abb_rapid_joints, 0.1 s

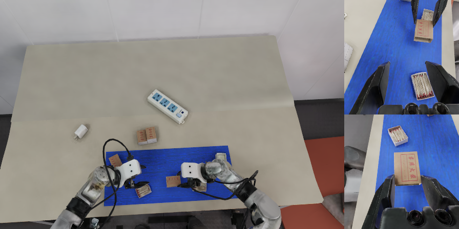R joints -58 -49 63 8 40 13 53, 271 -16 56, -8 76 -65, 100 8 -3, 36. L joints -38 73 -42 -5 -48 20 -49, 281 104 85, 20 -75 -63, -96 -27 1, 50. Camera 60 19 1020, 44 -1 -90, 0 -100 1
T_ROB_R: MoveAbsJ [-57.8,-48.7,62.6,7.5,40.5,12.6,52.8], vmax, fine, tool0;
T_ROB_R: g_MoveTo 36.1;
T_ROB_L: MoveAbsJ [-38.5,72.5,-42.0,-5.2,-47.7,19.8,-48.8], vmax, fine, tool0;
T_ROB_L: g_MoveTo 49.9;

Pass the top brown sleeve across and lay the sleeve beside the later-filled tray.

T_ROB_R: MoveAbsJ [-51.9,-52.7,62.7,7.1,38.4,5.5,52.3], vmax, fine, tool0;
T_ROB_R: g_MoveTo 35.3;
T_ROB_L: MoveAbsJ [-33.4,76.5,-38.9,-10.7,-53.9,22.4,-38.9], vmax, fine, tool0;
T_ROB_L: g_MoveTo 50.3;
